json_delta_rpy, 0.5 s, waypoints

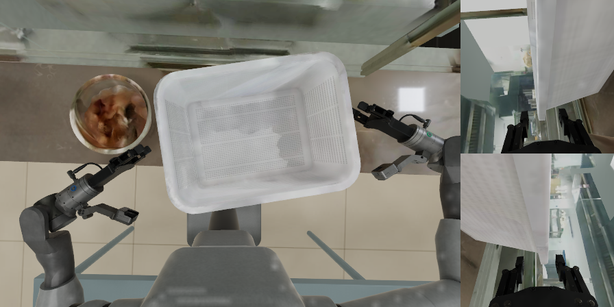R 419 -349 161, 48 87 -7, 6 5 100, 44. L 309 206 170, 59 -81 -5, -4 4 -100, 43. Camera 296 -2 709, 1 -2 -100, 0 -100 2

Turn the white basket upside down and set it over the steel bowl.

{"right": {"position": {"x": 10.1, "y": 23.1, "z": 9.1}, "rotation": {"roll": 2.8, "pitch": -3.3, "yaw": 4.5}, "grip": 0.56}, "left": {"position": {"x": -16.1, "y": -52.7, "z": -1.1}, "rotation": {"roll": -1.6, "pitch": -2.3, "yaw": -0.5}, "grip": 0.55}}
